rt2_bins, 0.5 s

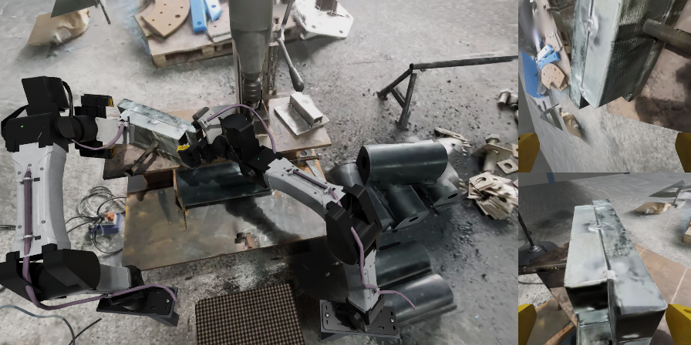R 374 178 286, 44 87 -23, 89 -46 -4, 94. L 342 377 346, 73 -5 -68, -68 0 -74, 94. Camera -141 -35 885, 57 3 -82, 8 -100 1

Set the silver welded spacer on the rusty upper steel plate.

0 126 127 128 127 128 127 0 128 128 128 128 128 128 1
